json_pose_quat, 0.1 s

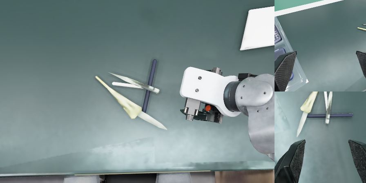R 223 -119 119, 14 52 -84, 97 -25 1, 58. L 164 280 180, 75 -30 -59, -36 -93 1, 82. Camera 150 -5 707, 14 -3 -99, -1 -100 3
{"right": {"position": [0.223, -0.119, 0.119], "rotation": [0.168, -0.757, -0.591, -0.225], "gripper": 0.058}, "left": {"position": [0.164, 0.280, 0.180], "rotation": [0.089, 0.876, -0.160, 0.446], "gripper": 0.082}}

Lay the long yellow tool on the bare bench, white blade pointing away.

{"right": {"position": [0.220, -0.090, 0.102], "rotation": [0.165, -0.708, -0.664, -0.176], "gripper": 0.052}}
